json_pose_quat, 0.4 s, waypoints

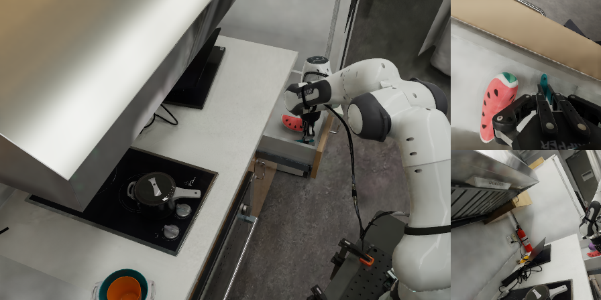R 541 -424 62, -7 5 -100, -63 77 9, 13. Camera 113 606 1243, 40 -51 -76, -79 -62 0
{"arm": {"position": [0.541, -0.424, 0.062], "rotation": [0.025, 0.335, -0.941, -0.037], "gripper": 0.013}}

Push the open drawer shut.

{"arm": {"position": [0.546, -0.426, 0.067], "rotation": [0.014, 0.347, -0.937, -0.037], "gripper": 0.026}}
